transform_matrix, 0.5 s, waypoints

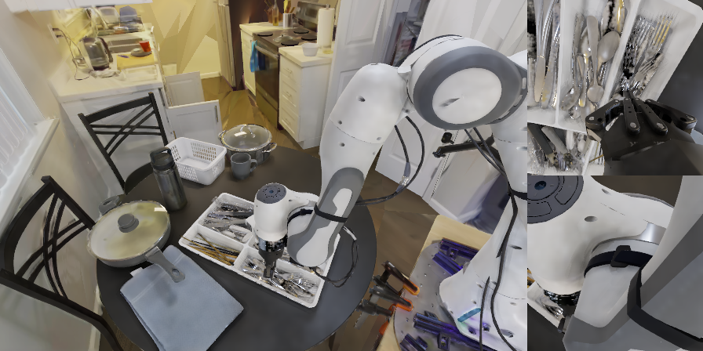R 474 224 33, 0 1 -100, -51 86 0, 5. Camera 194 559 793, 51 -57 -64, -76 -65 -2
matrix: -0.858 -0.514 0.002 0.474 -0.514 0.857 0.007 0.224 -0.005 0.005 -1.000 0.033; gripper: 0.005

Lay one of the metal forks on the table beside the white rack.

matrix: -0.857 -0.515 -0.003 0.472 -0.515 0.857 0.000 0.223 0.003 0.002 -1.000 0.066; gripper: 0.000
